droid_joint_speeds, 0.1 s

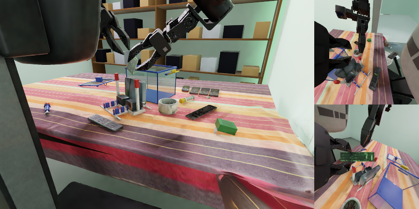R joints 71 -94 -53 -130 -118 44 11, 242 -122 225, -4 80 -60, 37 -55 -75, 39. L joints 53 145 48 -134 9 -1 -20, 274 -71 276, -4 -60 -80, -4 80 -60, 27. Camera -361 -415 321, 88 28 -38, 31 -95 0

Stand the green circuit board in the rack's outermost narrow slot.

[0.00, 0.00, 0.00, 0.00, 0.00, 0.00, 0.00, 1.00, 0.10, 0.12, 0.01, 0.01, -0.01, 0.12, 0.06, 0.72]
